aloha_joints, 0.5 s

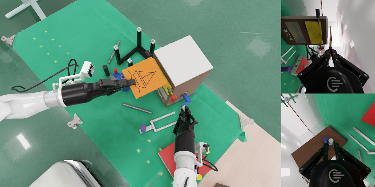R joints 46 -67 -22 67 -109 -31 159, 592 -86 108, 71 48 -50, -65 20 -73, 17. L joints -13 61 19 -78 5 42 -27, 464 103 296, 84 -54 6, -5 3 100, 3. Camera 307 -105 895, 24 25 -94, 72 -69 0
[-0.223, 1.056, 0.328, -1.354, 0.082, 0.729, -0.471, 0.03, 0.803, -1.169, -0.381, 1.172, -1.905, -0.542, 2.775, 0.17]

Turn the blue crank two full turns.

[-0.223, 1.056, 0.328, -1.354, 0.082, 0.729, -0.471, 0.00, 0.917, -1.174, -0.380, 1.079, -1.850, -0.567, 2.706, 0.00]
